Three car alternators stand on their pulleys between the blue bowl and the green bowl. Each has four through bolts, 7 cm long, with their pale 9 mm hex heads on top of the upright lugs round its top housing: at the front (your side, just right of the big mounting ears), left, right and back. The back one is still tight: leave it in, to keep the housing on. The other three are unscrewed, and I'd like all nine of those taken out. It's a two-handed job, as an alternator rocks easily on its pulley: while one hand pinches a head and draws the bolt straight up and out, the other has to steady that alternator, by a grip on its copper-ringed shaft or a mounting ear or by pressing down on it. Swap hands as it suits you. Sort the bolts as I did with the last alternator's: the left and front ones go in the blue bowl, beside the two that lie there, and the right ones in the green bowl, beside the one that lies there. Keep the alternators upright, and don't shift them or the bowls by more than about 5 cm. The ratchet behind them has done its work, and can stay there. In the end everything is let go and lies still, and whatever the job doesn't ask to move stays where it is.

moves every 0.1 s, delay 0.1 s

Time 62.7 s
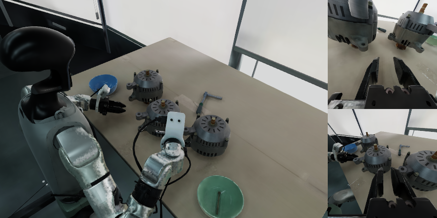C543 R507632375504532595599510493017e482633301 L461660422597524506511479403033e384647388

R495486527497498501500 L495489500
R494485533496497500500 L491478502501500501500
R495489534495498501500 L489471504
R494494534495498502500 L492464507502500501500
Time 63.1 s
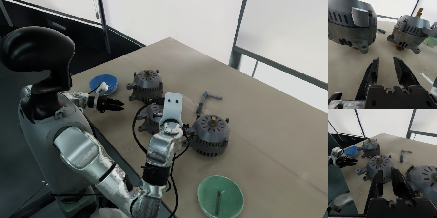C543 R506625385502533594600507496017e491630311 L460656422597524506511480403033e383646390

R495497533495498502500 L494460510501500501500
R496501524496499501500 L496467510501500502500
R497500524496499500500e509488517 L501469513501499502500
R497499527497498500500e509485519 L506469518502499502500
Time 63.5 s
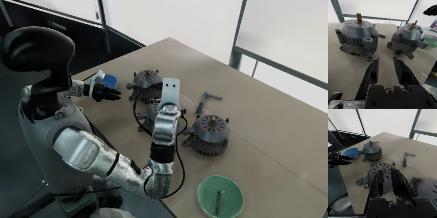C543 R504623396500537593600507497017e496628323 L458644425596526505510483402033e381642396

R497496526498498500500 L506473517502499502500
R496498530498498500500 L507479519501499503500
R497498535497498499500 L510481521501499504500
R497500540497498498500 L515480525502499504500
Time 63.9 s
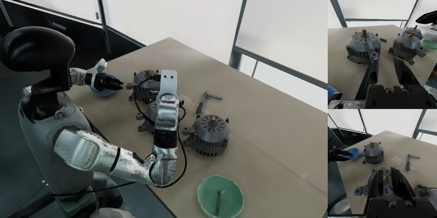C543 R502622406496540592600507501017e498624330 L461634430596528506509487401033e386639406

R500503541496499498500 L517486523501499504500
R499505541497499497500 L518491524501499504500
R499505541497498497500 L520493525502499504500
R499508540497498497500 L521496526503498505500
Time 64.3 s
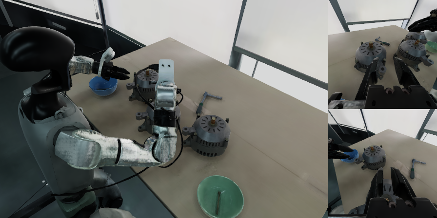C543 R500624420494543590600506503017e498619342 L468628438595531506509491401033e393633416

R500509539497498497500 L522497526503499505500
R501506526498499497500 L513499519502499504500
R502506522498499497500 L512502517502498503500
R500505522499498497500 L512502516503499502500
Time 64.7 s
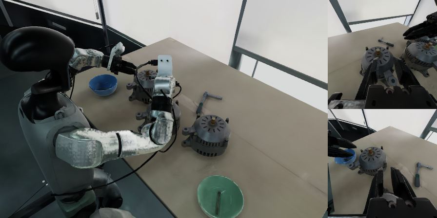C543 R500628431493547588600505505017e495616351 L475628444593536507509494401033e400628422

R498505524499498497500 L515498517503499501500
R501502516500499497500 L509499513
R501502511500499497500 L507500510502498501500
R500501510500499497500 L506501507
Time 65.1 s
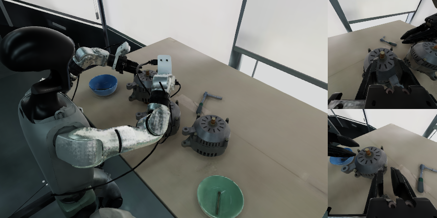C543 R499632437492549587600504507017e493614356 L479630448592538507510496401033e403626423

R498501511500498497500 L506500507503499500500
R499500510501498497500 L505498507503499499500
R500499508501498497500 L505497507503499499500
R499498508501498497500 L505496506
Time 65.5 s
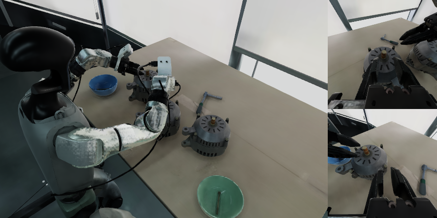C543 R499635439492550586600503508017e491614358 L481632449591540508510497401033e405627423

R499498508501499497500 L505496507
R498498509 L504496507502500499500
R499495507 L503495506
R499492505 L502493505
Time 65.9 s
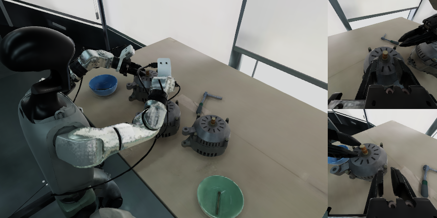C543 R499638441492551586600503508017e490614359 L482634450591540508509498400033e406627423

R499491503 L501491504
R499491503 L501491504
R498490503501498498500 L501491504
R499491503 L501491504
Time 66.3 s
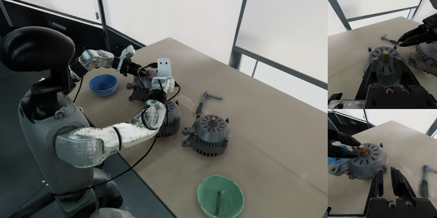C543 R499637441492551586600502508017e490614360 L482634450591540508509498400033e406627423

R500494502 L500493503
R500497501 L500496503
R499498501 L499497502
R499498501 L500498501
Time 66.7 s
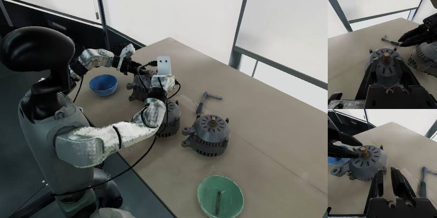C543 R499636442492550586600501509017e490613360 L482632450592539508509499400033e406626423

hold
hold
hold
hold
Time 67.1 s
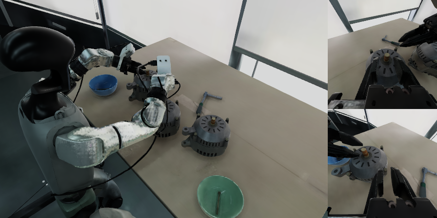C543 R499635442491550586600501510017e490612360 L482632451592539509510499400033e407626424

R500503502 L504502500
R499506504 L507504500
R499507505 L509506500
R500507504 L509508500
R501504502 L506506500
